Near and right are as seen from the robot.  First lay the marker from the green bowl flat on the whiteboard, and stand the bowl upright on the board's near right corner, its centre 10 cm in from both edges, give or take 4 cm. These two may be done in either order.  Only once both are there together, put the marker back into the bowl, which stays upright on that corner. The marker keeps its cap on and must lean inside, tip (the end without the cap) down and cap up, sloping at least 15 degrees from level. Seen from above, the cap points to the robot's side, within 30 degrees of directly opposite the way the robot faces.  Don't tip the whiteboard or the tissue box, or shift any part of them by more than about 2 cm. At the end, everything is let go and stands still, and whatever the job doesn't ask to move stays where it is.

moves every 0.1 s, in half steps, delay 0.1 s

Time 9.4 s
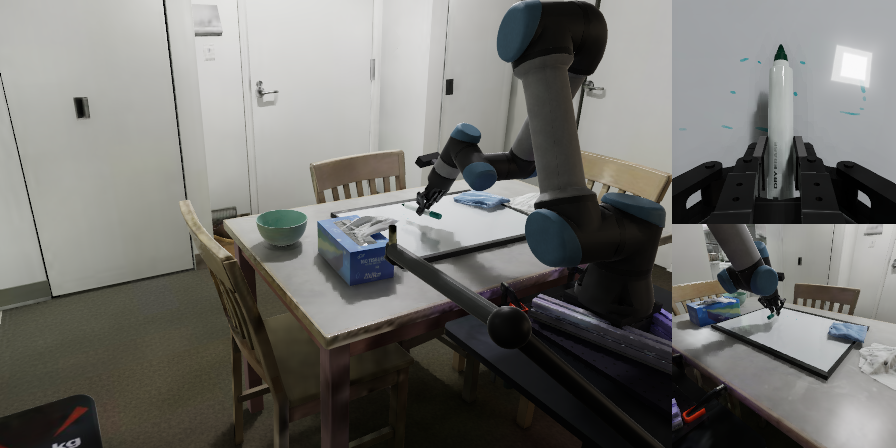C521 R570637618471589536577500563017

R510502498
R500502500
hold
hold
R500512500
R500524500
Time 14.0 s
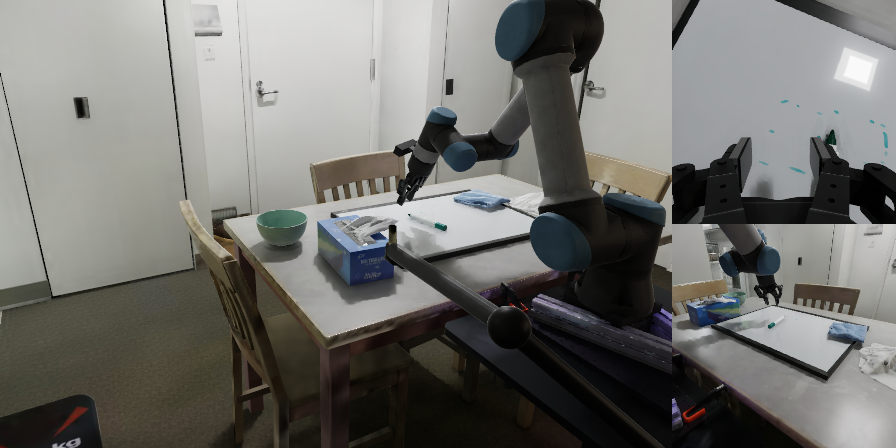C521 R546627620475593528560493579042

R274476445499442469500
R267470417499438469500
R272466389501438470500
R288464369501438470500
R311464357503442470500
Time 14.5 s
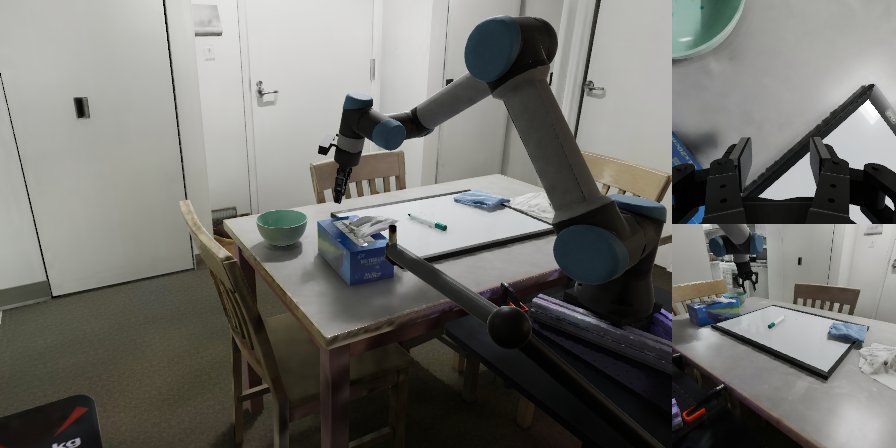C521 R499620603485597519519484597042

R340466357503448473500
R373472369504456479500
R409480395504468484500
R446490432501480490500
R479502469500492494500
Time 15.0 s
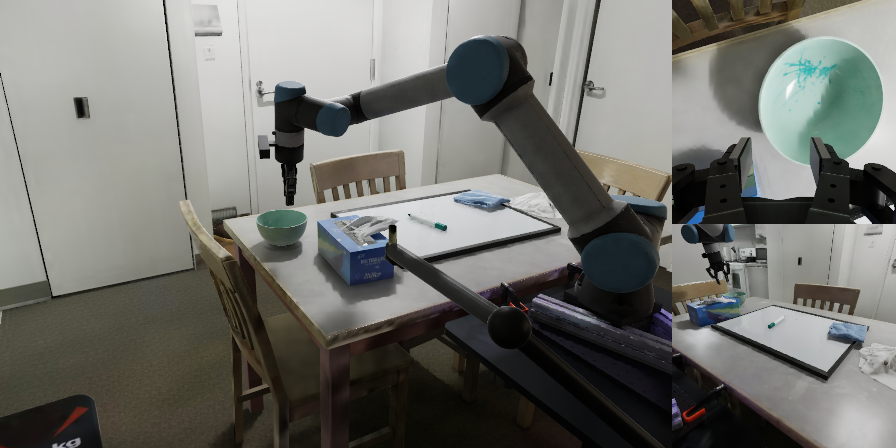C521 R468611575495598519481481596042

R497508492
R501510499
R500508497
R500508497
R500506500
R500504500
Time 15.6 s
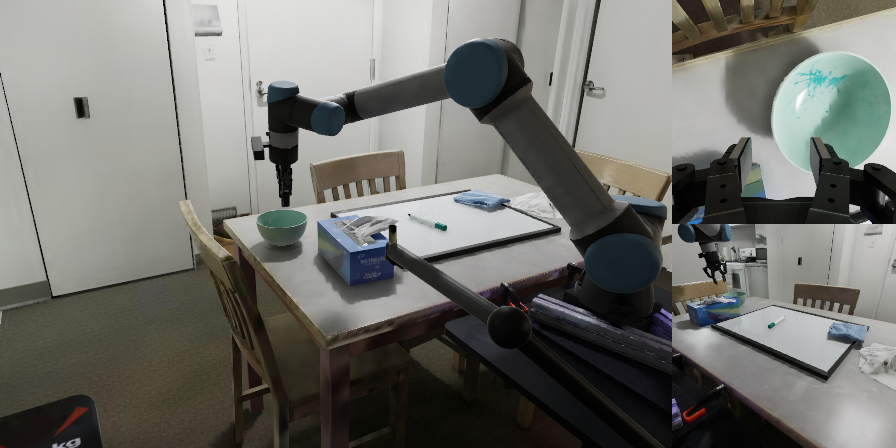C521 R466611573496598518479481596042

hold
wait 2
R501514501
R501526501
R499534501
R499534501
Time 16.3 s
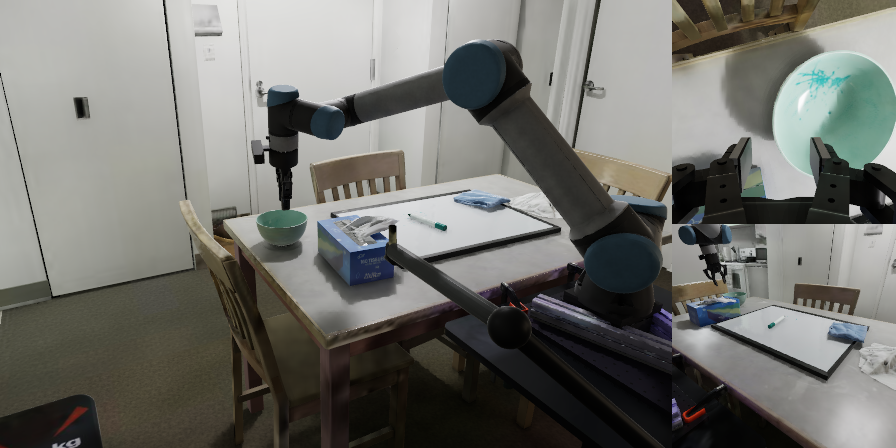C521 R466614573496598518479481596042

R501534501
R501532501
R501532501
R501534501
R501536501
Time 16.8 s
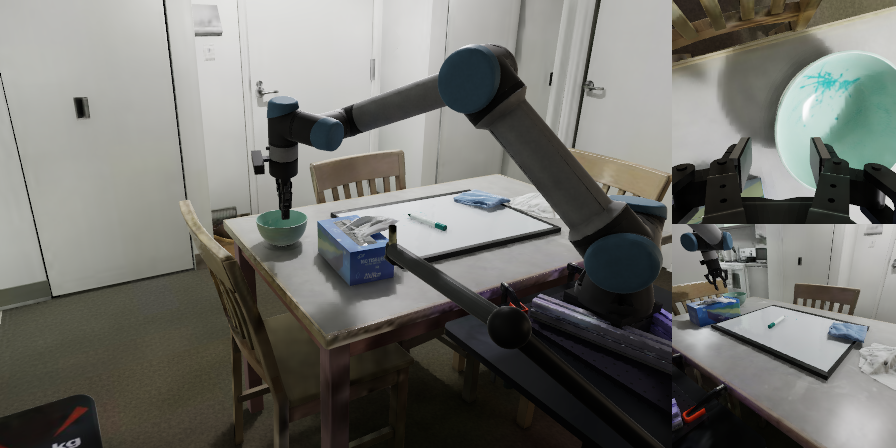C521 R466621573496598518479481596042

R501536501
R501536501
R501532501
R502532504
R500532506
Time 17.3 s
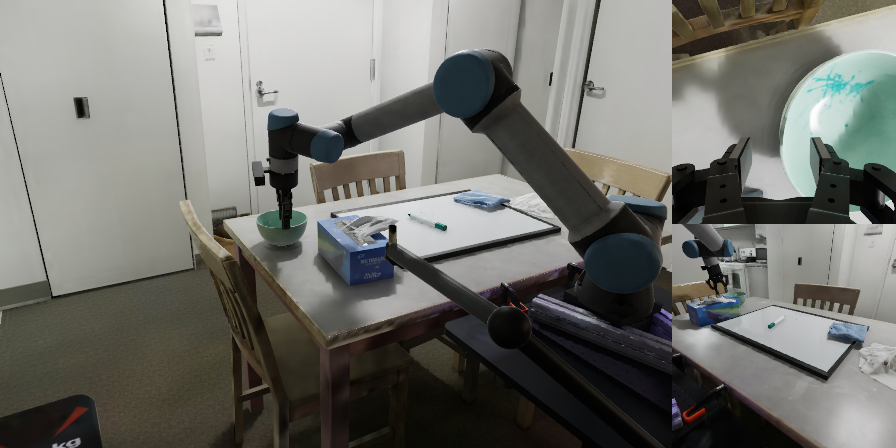C521 R466628573496598518479481596042

R502536507
R502536507
R502534507
R500528506
R502522504
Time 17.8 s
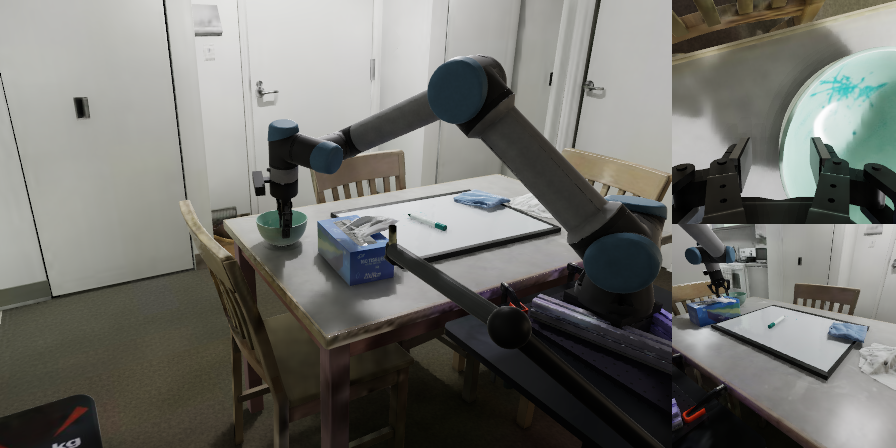C521 R465635574496598518479481596042

R503514503
R503508503
R501504501
R501504501
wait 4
R500500500500500500460
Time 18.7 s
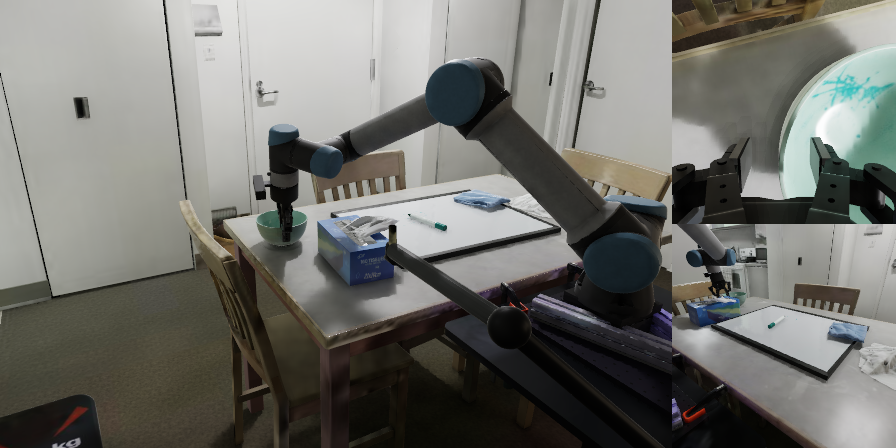C521 R465637575496598518479481596042

R500500500500500500460
R500500500500500500460
R500500500500500500475
R500498500500500500490
R500498500500500500494
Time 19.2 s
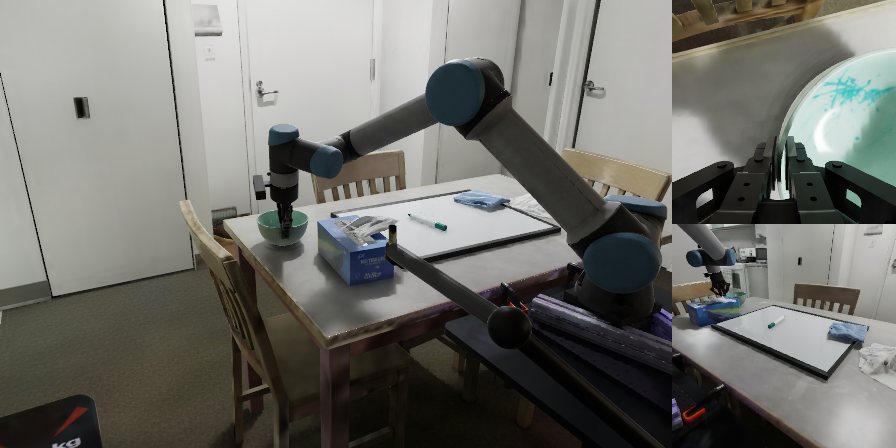C521 R465637575496598518479481596006

R500488506500500500494
R497476511500500500494
R495468517
R493462519
R492460520
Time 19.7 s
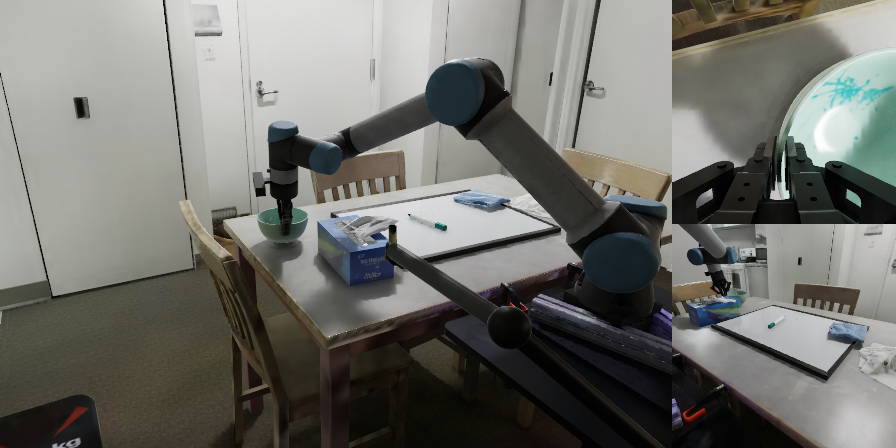C521 R465635576497598518479482596006

R492458520
R491456519
R493462516
R493470510
R495476506
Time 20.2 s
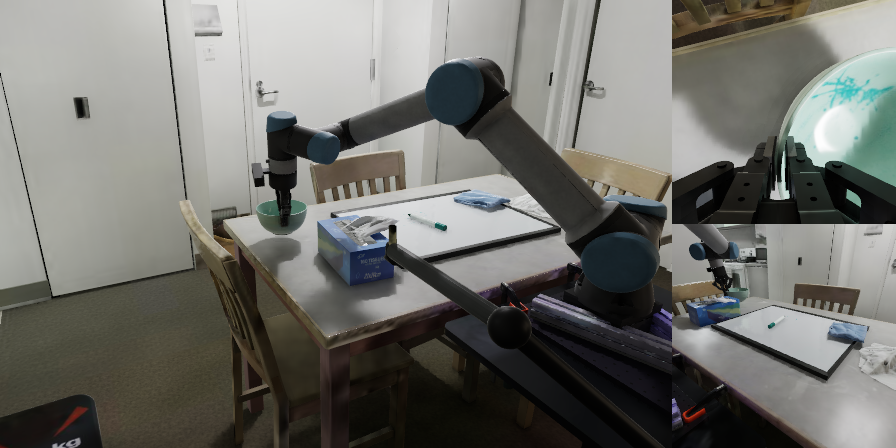C521 R465630580497598518479482596006

R494480503
R494482503
R496482502
R499488501
R499492501
